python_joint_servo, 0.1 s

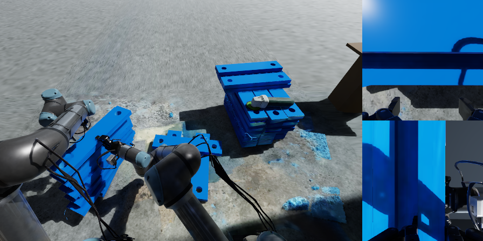R joints 131 -26 75 -228 -69 90, 529 448 354, 48 88 -1, 1 1 100, 35. L joints 104 -63 87 -114 -90 -47, 599 593 318, 0 0 -100, -88 48 0, 87. Camera -62 -12 1117, 68 0 -73, -3 -100 -2
right.servo_j([2.279, -0.462, 1.309, -3.972, -1.202, 1.570])
right.gripper.move(0.035)
left.servo_j([1.822, -1.102, 1.515, -1.984, -1.574, -0.822])
left.gripper.move(0.087)

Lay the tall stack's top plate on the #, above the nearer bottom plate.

right.servo_j([2.279, -0.494, 1.314, -3.962, -1.204, 1.571])
right.gripper.move(0.000)
left.servo_j([1.823, -1.095, 1.526, -2.001, -1.575, -0.821])
left.gripper.move(0.088)
